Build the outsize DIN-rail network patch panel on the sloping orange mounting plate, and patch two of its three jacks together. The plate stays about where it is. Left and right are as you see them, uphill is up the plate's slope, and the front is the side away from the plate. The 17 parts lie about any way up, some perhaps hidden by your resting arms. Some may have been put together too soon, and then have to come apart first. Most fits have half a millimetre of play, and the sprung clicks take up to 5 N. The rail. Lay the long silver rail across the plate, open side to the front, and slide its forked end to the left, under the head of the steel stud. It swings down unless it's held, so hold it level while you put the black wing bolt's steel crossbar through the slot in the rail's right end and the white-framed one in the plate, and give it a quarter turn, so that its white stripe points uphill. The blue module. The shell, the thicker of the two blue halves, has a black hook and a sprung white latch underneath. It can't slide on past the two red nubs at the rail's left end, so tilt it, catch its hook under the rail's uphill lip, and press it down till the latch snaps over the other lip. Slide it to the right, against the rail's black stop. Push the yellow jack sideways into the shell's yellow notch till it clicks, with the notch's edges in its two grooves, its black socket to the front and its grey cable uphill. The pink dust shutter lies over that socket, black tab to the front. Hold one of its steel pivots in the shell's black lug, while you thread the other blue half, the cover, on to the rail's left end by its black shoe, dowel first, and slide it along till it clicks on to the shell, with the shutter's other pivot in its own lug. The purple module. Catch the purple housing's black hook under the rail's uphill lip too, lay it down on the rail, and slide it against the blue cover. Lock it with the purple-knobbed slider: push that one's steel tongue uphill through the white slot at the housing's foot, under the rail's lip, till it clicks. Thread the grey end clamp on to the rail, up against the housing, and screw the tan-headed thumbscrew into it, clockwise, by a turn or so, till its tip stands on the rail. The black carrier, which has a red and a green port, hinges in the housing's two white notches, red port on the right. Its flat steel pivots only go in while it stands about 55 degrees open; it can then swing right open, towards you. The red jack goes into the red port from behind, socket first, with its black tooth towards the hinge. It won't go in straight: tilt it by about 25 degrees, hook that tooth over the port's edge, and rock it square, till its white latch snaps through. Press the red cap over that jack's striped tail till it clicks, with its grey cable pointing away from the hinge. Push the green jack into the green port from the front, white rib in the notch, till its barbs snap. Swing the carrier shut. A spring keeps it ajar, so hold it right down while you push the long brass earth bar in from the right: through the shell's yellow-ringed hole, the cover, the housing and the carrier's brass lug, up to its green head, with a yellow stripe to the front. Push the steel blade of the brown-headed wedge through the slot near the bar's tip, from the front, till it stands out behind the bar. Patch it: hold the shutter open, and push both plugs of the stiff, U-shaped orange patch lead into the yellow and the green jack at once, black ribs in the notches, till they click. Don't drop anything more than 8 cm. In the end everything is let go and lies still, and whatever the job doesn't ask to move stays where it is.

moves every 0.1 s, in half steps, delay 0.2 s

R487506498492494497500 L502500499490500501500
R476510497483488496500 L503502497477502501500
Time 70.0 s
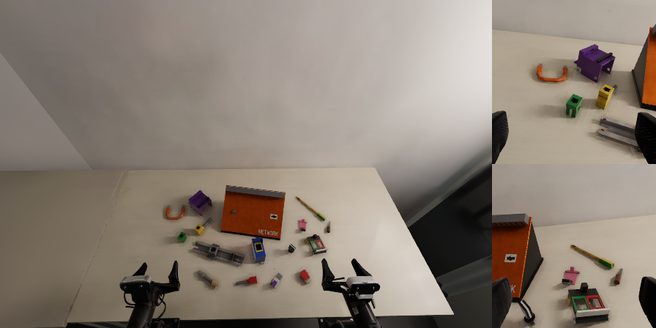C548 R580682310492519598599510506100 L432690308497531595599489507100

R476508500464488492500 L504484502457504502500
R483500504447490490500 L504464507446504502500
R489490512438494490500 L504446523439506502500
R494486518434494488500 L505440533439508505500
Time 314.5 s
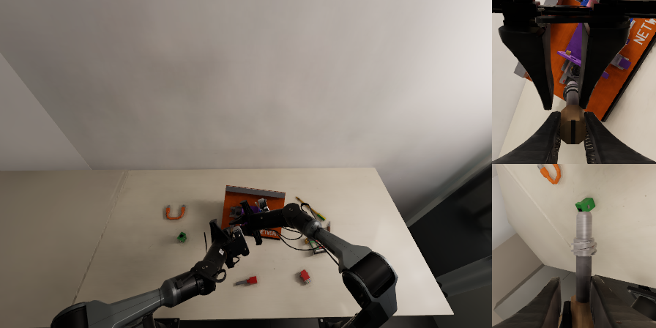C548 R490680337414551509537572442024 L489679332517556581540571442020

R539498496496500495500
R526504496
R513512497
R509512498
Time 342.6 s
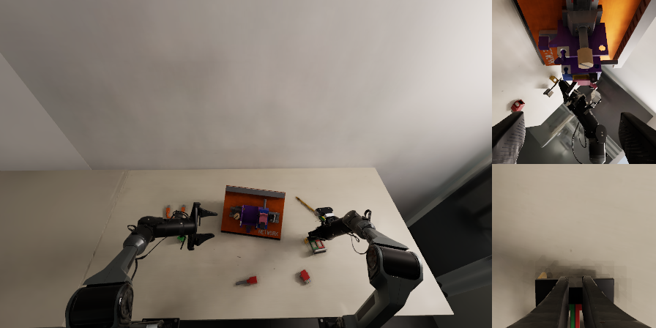C548 R577722347465592519591529529012 L477682339583550526515435574076

R372386520553430491490 L602426478465482514505
R357380512559422492490 L601416476471476512500
R353376497561424495490 L592430481478474505500
R352374487564426498490 L583446489486476502500
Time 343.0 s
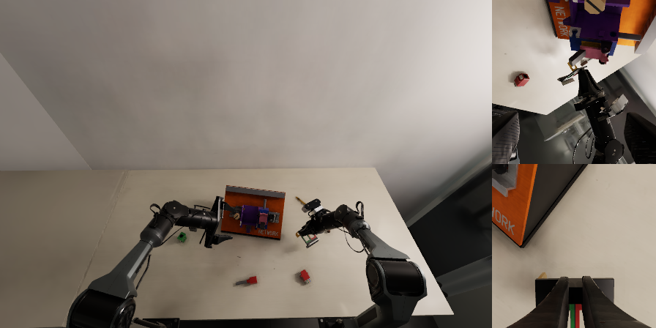C548 R562708350462589525579517559012 L495672334578561515520454586084

R357370475565428499490 L558476500494482500500
R361368464565430502490 L541496507497488500500
R372368449565434505490 L519508513500492500500
R378370438562438508490 L509510513
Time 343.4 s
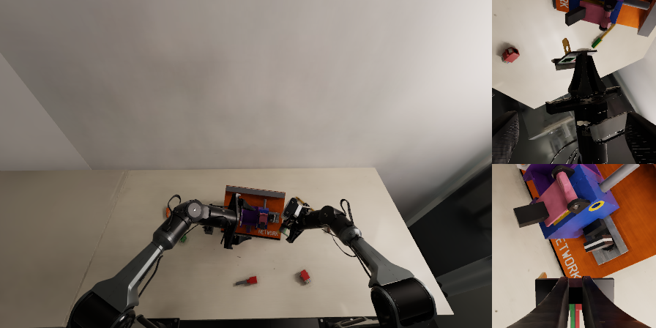C548 R538691345450580532545493589012 L508663330575564517512462591084

R405388445552452508490 L503508513
R430408455541464507490 L503508510
R463436479526482506490 L503508510
R483456496516492507490 L503508510
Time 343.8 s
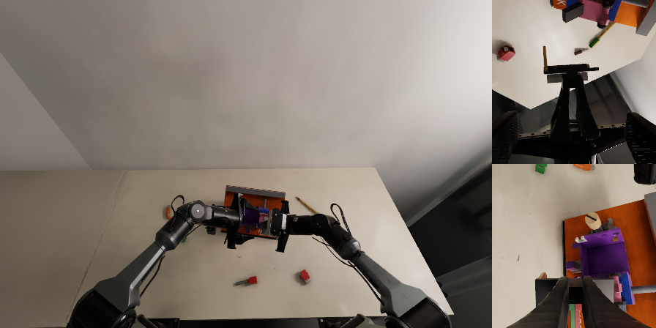C548 R519676335436569533513467594012 L510663331575563518511461592084

R495468504510500505490 L502508509
R497470505510502505490 L500504506
R498472507507502505490
R499472508507502505490
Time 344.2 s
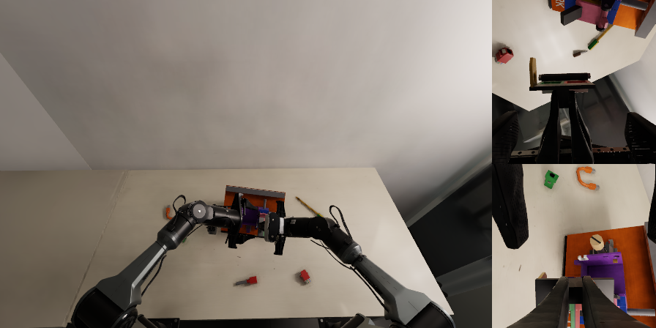C548 R516672333433567533507462592012 L510664332575564519510461592084

R500478506505502503490
R500486503
R501492502
hold
